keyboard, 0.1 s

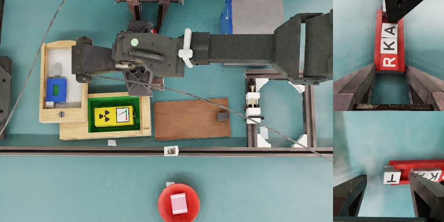R -52 781 248, 9 98 17, 0 -18 98, 48. L -47 791 337, -2 61 -79, -100 0 3, 32. Camera 804, -1 98 18, 100 1 0

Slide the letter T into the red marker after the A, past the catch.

L> x32
